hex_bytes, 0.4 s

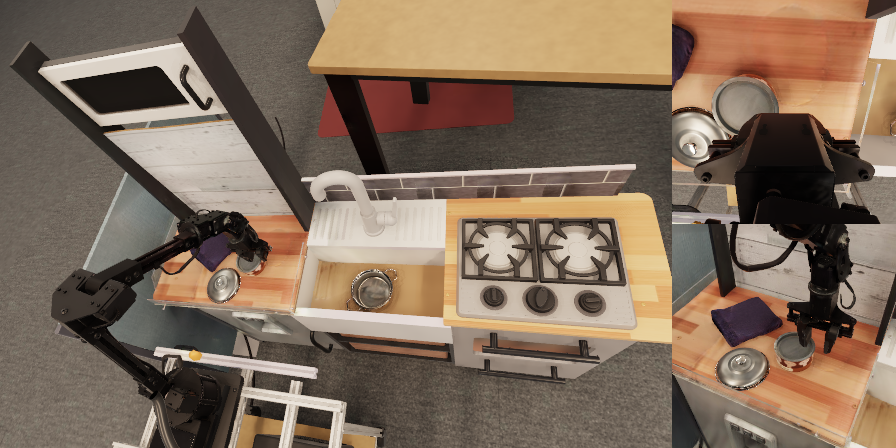R -391 711 368, -1 100 -1, 99 1 -11, 26. Camera 875, -24 84 49, 96 28 0

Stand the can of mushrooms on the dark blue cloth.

8087C28058088167E27B4
